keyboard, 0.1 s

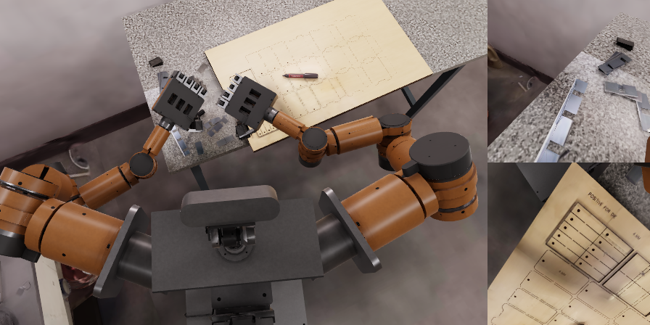R -37 1157 548, 2 99 13, 35 11 -93, 48, tips -96 -75 148, -102 -123 151, -78 -140 150, -37 -90 44, -19 -109 35. L -210 1183 625, -24 88 41, -4 -43 90, 43, tips -96 77 146, -99 119 151, -74 136 149, -37 90 43, -19 109 34. Camera 1264, -1 95 31, 100 1 0

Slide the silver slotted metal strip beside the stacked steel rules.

R> x1 L> a4 f6 s12 k1 q2 x1
